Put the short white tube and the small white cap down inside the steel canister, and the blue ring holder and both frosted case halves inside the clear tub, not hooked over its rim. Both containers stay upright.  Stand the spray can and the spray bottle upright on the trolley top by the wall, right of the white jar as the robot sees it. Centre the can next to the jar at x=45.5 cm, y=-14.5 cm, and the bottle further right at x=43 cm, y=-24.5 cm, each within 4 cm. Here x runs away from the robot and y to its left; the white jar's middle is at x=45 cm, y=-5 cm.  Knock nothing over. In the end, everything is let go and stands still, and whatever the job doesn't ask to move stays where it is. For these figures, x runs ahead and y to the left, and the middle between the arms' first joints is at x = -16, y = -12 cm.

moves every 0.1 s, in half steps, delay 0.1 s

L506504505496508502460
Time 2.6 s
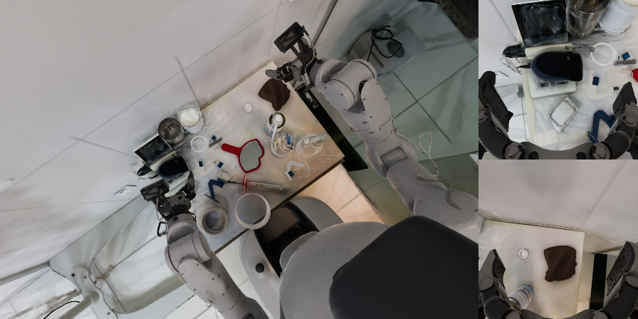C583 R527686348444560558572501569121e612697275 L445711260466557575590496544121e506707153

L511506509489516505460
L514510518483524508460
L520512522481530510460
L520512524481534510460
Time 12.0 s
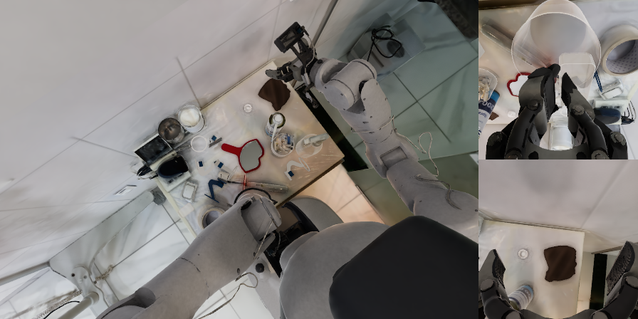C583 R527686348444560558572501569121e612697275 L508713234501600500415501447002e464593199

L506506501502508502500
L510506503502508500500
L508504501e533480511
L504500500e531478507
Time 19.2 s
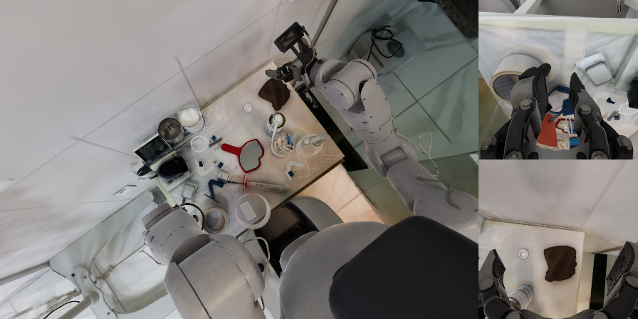C583 R527686348444560558572501569121e612697275 L455729229501600500439500579020e492596220

L482506498498510502500
L486504499498506502500
L494502499
hold
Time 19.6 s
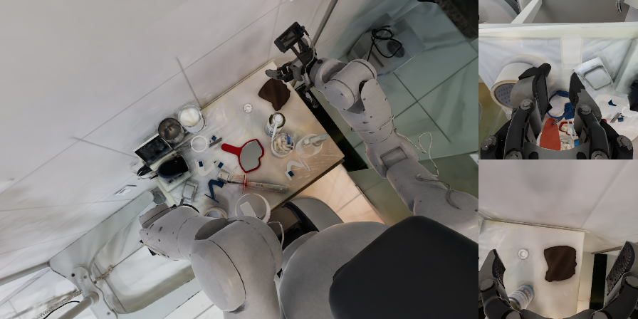C583 R527686348444560558572501569121e612697275 L452730228501600500443501582020e499602225

hold
hold
L502518504500496500500
L503538506500492500500
L506556505500492500500e457524504
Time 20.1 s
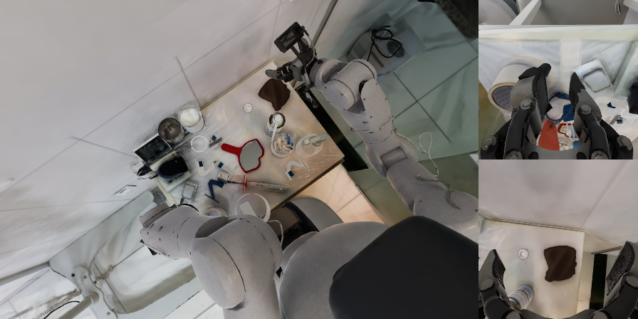C583 R527686348444560558572501569121e612697275 L452732229500600500441500581020e498604226

L506564503e450528501
L508556505
L506546503
L502530502
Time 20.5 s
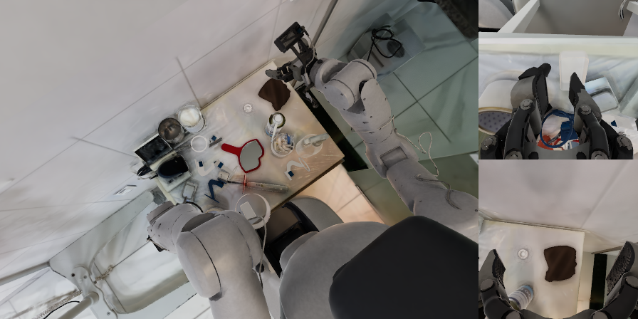C583 R527686348444560558572501569121e612697275 L453743229500600500439500579020e491610227

L502518500
L502506502502500500481
L502502502502500500481
L502500500500498500490
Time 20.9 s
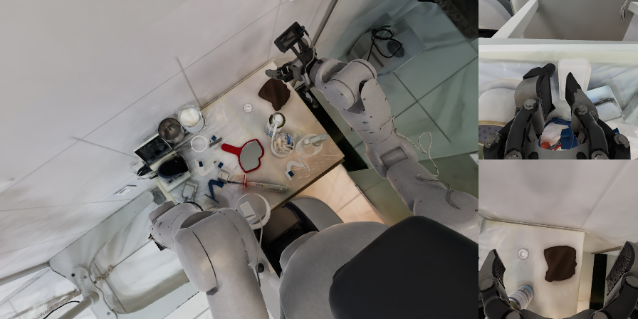C583 R527686348444560558572501569121e612697275 L452746229500600500439500580006e489612228

hold
Le490496495
Le490496495
L500474496
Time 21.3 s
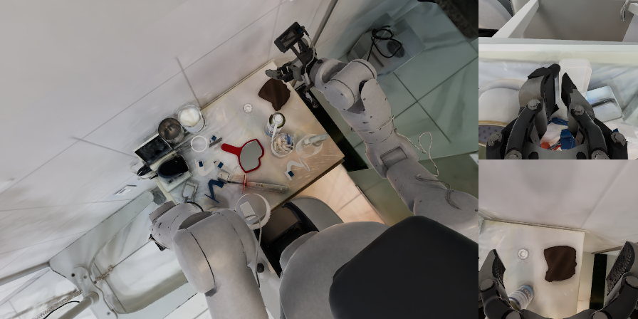C583 R527686348444560558572501569121e612697275 L453746229500600500439500579001e489611227

L499446490
L495434489
L493438489
L495464493
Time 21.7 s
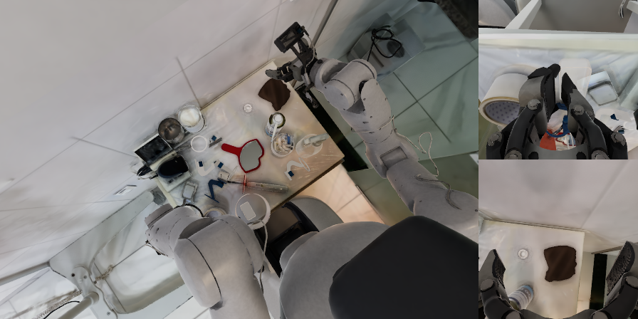C583 R527686348444560558572501569121e612697275 L453737228500600500439500579001e491605225

L494486497e495486491
Le490494495
hold
hold
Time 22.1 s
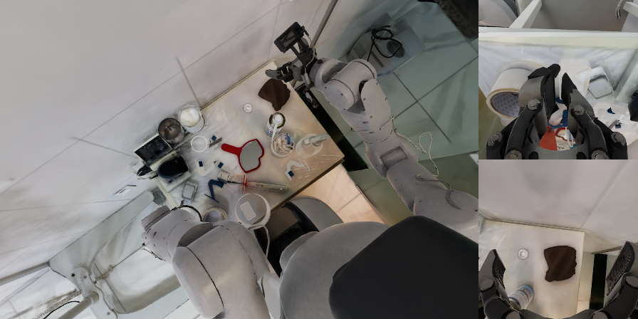C583 R527686348444560558572501569121e612697275 L452734227500600500439500579001e492601223

hold
hold
hold
hold
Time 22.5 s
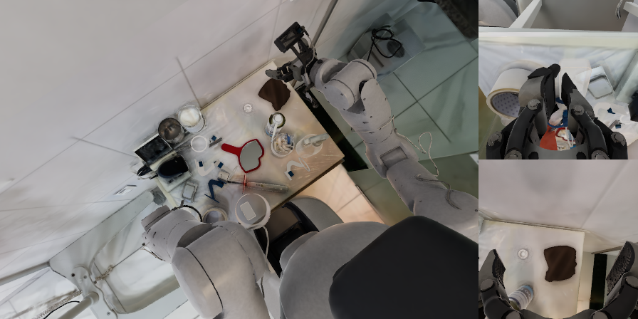C583 R527686348444560558572501569121e612697275 L452734227500600500439500579001e492601223

hold
L504492500500492500500
L508484501500484500500
L512472503500472500500
L514466503500464500500e497458472
L514462505502464500500e490452463
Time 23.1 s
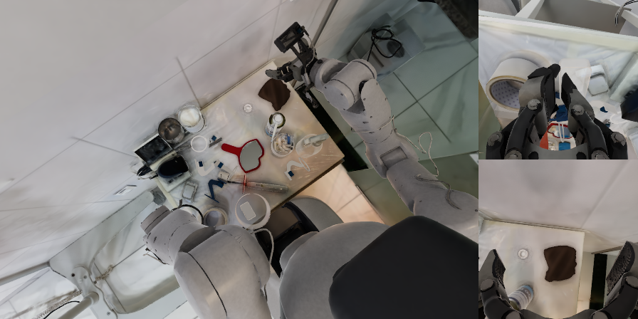C583 R527686348444560558572501569121e612697275 L454729226499600498425501566001e493597220

L519460508504462498500
L519462506502462500500
L519464506500462500500e500460464
L529466507500464500500e496456457
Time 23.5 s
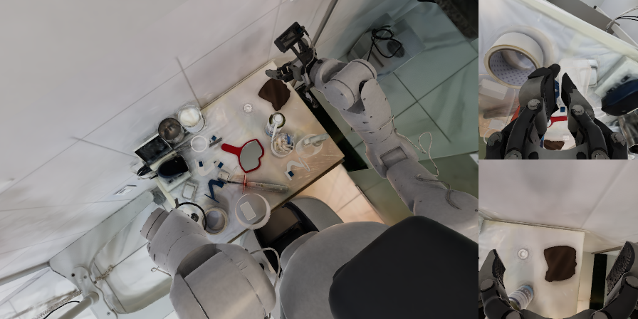C583 R527686348444560558572501569121e612697275 L458723227500600499411500546001e495590215

L543466512504462498500
L557468510502464500500
L563470508500464502500e522464464
L542484506500480502500e492474465
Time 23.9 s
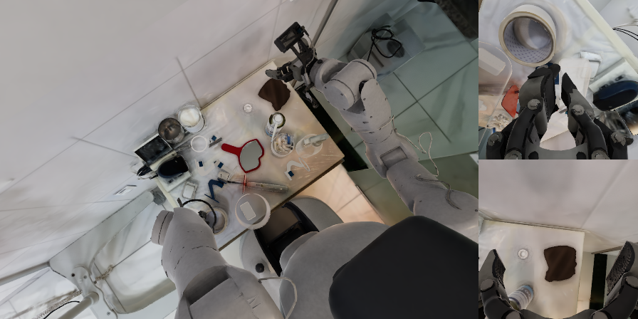C583 R527686348444560558572501569121e612697275 L466716228500600500402500519001e497582209

L549484509502480498500
L559480508500470498500
L548484507500480498500e502482476
L545488509502480500500e494484475
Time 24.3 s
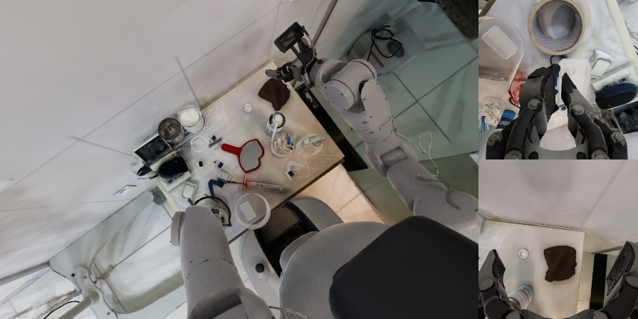C583 R527686348444560558572501569121e612697275 L477713229500600499400500502001e499578204

L563488508502470500500
L556490506500478500500
L554494505500480500500e499494490
L563498508500474500500e491496491
